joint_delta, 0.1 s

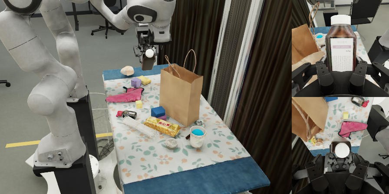R joints -18 -22 29 -131 48 109 38, 430 -6 395, -1 57 -82, -100 1 2, 72. L joints 8 -13 -8 -144 -62 111 81, 419 67 295, -2 -81 -59, -100 3 0, 57. Camera 200 -1069 818, 15 82 -55, 98 -18 0

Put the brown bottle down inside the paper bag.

R507478497461530520482499 L501509498506501501500460
